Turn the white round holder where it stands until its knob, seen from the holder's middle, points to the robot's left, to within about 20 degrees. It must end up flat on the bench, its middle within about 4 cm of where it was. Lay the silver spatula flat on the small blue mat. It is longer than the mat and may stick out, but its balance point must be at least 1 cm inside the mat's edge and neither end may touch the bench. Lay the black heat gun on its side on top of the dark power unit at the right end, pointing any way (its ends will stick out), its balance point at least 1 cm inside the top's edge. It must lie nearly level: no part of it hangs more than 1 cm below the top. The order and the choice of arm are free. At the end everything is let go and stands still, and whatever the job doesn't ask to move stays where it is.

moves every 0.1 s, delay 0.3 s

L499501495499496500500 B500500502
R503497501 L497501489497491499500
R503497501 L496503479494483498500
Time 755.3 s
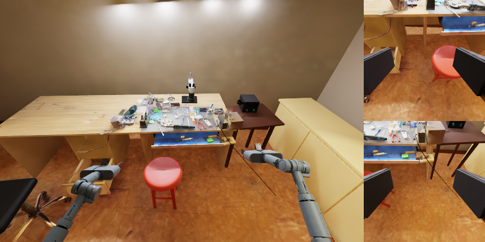C537 R600676411499561580600498503088e608650263 L400690396500560580600499500088e396654246 E500537

R501498501 L495504472493477497500
L498506467492473495500e553497498
L496506463490471495500e542494504
L495505463491471495500
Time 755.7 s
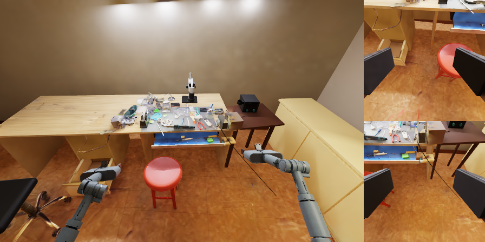C537 R600676411499561580600498503088e608650263 L398690389483566573597500523088e410654246 E500537

L497506463492471493500
L496506464492471492500e520493514
L495506463493470491500e507496516
L495505464494471491500
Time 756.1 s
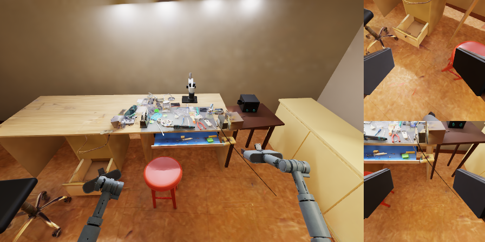C537 R601676411499561580600498503088e608650263 L395693371460578549578500563088e429651248 E500537

L496506463495470491500
L496507463496470490500e500497512
L496507464497471489500e495499510
L495506465498472489500
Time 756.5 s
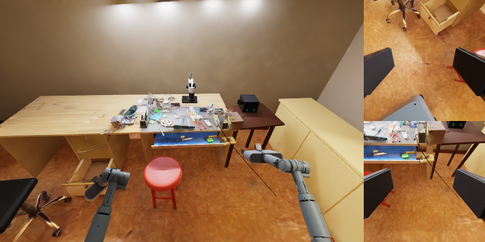C537 R601676411499561580600498503088e608650263 L393696355455587521542500591088e436648254 E500537

L495506465499472489500
L497505470500476491500e494502499
L497505475500480493500e490504496
L497504482501486495500
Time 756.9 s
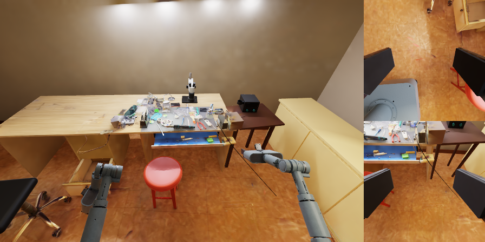C537 R601676411499561580600498502088e608650263 L391698341463593501505500600088e436647257 E500537

L499502489501492496500
L500502493500495498500e490504496
L500502498e488505497
L499501499
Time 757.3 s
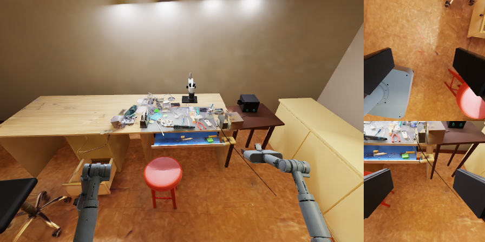C537 R601676411499561580600498502088e608650263 L390699332473596494479500598088e434648257 E500537

L500501498
L500501498
L500501498
L501501499
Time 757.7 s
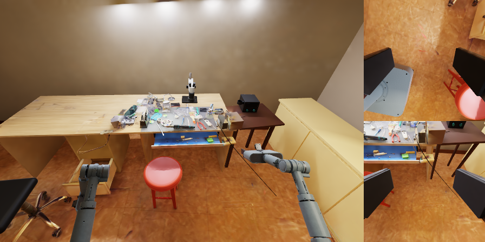C537 R601676411499561580600498502088e608650264 L390699332474596493476500597088e432649257 E500537

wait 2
B505499499
B510497498
B514496497
B517495497
B518494496
B518494496
B518494496
B518494495
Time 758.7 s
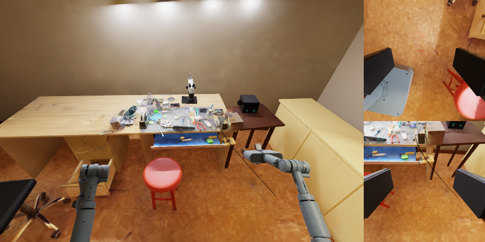C537 R601676411499561580600498502088e608650263 L390699332474596493476500597088e432649256 E500537

B518494495
B518493495
B518493495
B519493496
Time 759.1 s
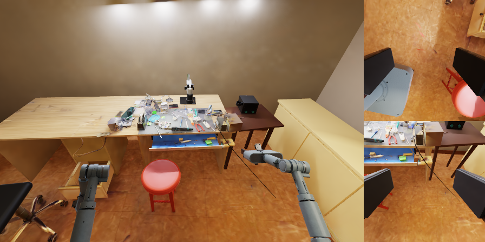C537 R601676411499561580600498502088e608650263 L390699332474596493476500597088e432649256 E500537

B519494496
B519494496
B518494495
B518494495
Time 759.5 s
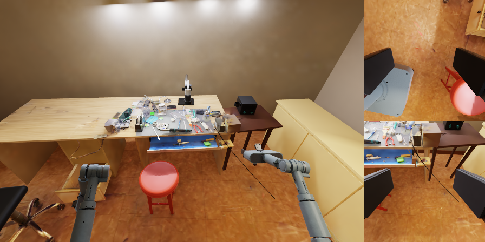C537 R601676411499561580600498502088e608650263 L390699332474596493476500597088e432649256 E500537

B518494495
B518494495
B518494496
B518493495
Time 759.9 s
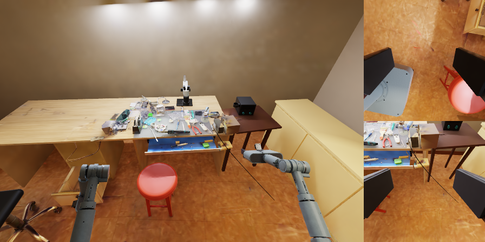C537 R601676411499561580600498502088e608650263 L390699332474596493476500597088e432649256 E500537

B518493495
B519493496
B519494495
B519494495
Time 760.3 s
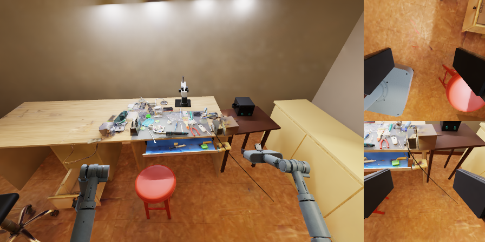C537 R601676411499561580600498502088e608650263 L390699331474596493476500597088e432649256 E500537

B518494495
B518494496
B518494496
B518494495
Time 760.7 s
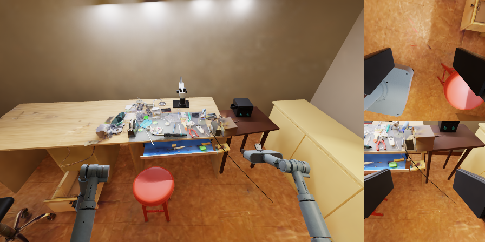C537 R601676411499561580600498502088e608650263 L390699331474596493476500597088e432649256 E500537

B519494495
B519493495
B519493495
B518493496
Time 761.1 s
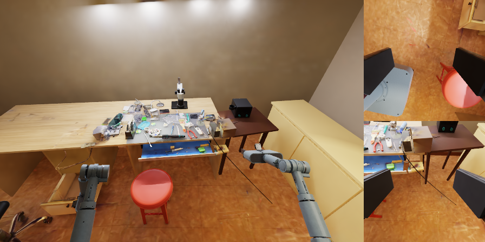C537 R601676411499561580600498502088e608650263 L390699331474596493476500597088e432649256 E500537

B518494496
B518494496
B518494495
B518494495
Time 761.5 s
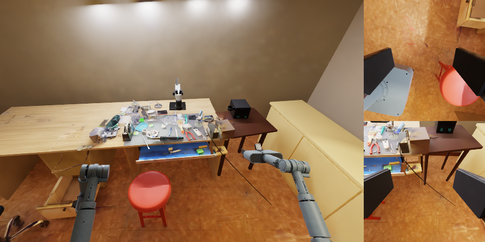C537 R601676411499561580600498502088e608650263 L390699331474596493476500597088e432649256 E500537

B518494495
B519494495
B519494495
B519493496
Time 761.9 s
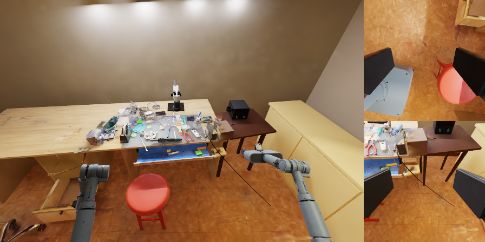C537 R601676411499561580600498502088e608650263 L390699331474596493476500597088e432649256 E500537

B518493496
B518493495
B518494495
B518494495
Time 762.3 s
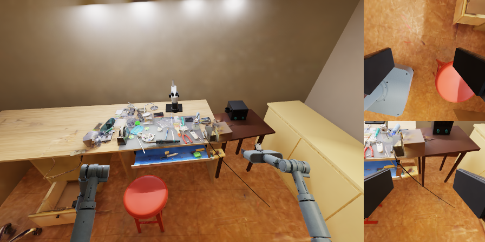C537 R601676411499561580600498502088e608650263 L390699331474596493476500597088e432649256 E500537

B519494495
B519494495
B519494496
B518494496
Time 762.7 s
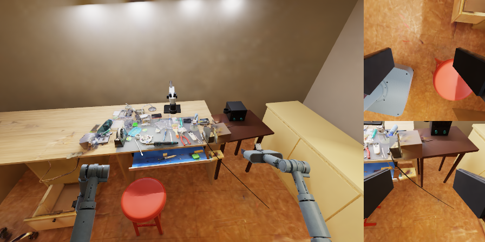C537 R601676411499561580600498502088e608650263 L390699331474596493476500597088e432649256 E500537

B518494496
B518494496
B518494495
B519493495
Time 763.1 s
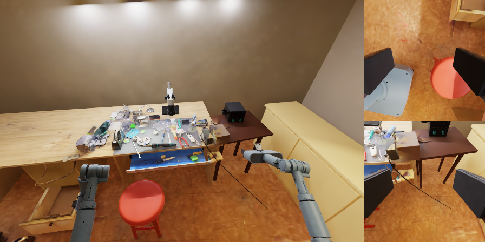C537 R601676411499561580600498502088e608650263 L390699331474596493476500597088e432649256 E500537

B519493495
B519493495
B518494495
B518494495
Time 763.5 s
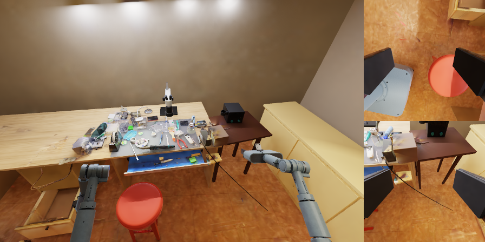C537 R601676411499561580600498502088e608650263 L390699331474596493476500597088e432649256 E500537

B518494496
B518494496
B518494496
B519494495
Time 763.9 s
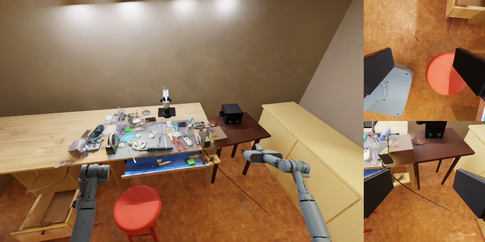C537 R601676411499561580600498502088e608650263 L390699331474596493476500597088e432649256 E500537

B519494495
B519494495
B519493495
B518493496
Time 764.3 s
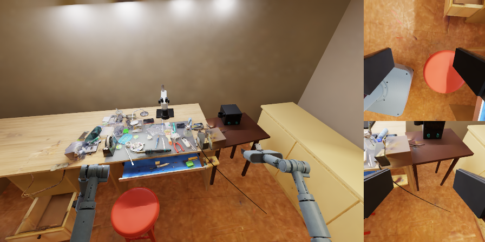C537 R601676411499561580600498502088e608650263 L390699331474596493476500597088e432649256 E500537

B518493496
B518494495
B518494495
B518494495
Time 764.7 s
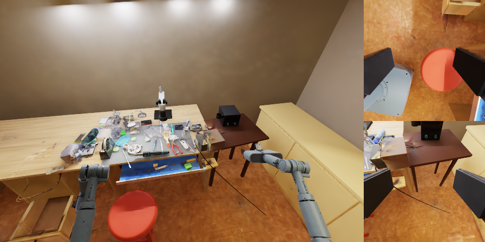C537 R601676411499561580600498502088e608650263 L390699331474596493476500597088e432649256 E500537

B519494495
B519494495
B519494496
B518494496
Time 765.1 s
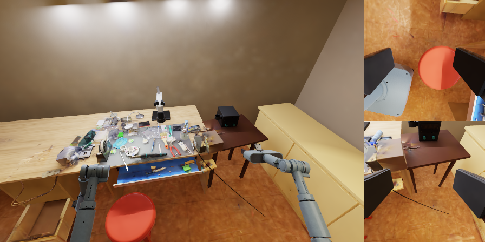C537 R601676411499561580600498502088e608650263 L390699331474596493476500597088e432649256 E500537

B518494495
B518494495
B518494495
B519494495
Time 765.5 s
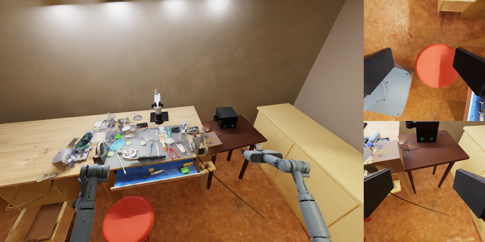C537 R601676411499561580600498502088e608650263 L390699331474596493476500597088e432649256 E500537

B519493496
B519493496
B518493496
B518494495
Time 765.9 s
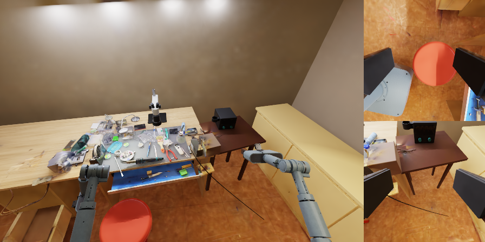C537 R601676411499561580600498502088e608650263 L390699331474596493476500597088e432649256 E500537

B518494495
B518494495
B519494495
B519494495
